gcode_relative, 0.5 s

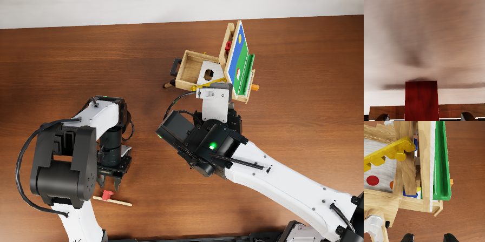R 314 -89 247, 77 -42 -47, -29 -90 32, 19. L 180 227 36, -63 15 -76, -24 -97 1, 41. Camera 27 32 896, 37 -2 -93, -5 -100 0

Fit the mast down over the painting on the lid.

T1 G91 G1 X0.0 Y0.0 Z0.0 A0.0 B0.0 C0.0 S18.3
T2 G91 G1 X-2.8 Y0.7 Z-6.2 A-0.1 B0.1 C0.0 S42.5
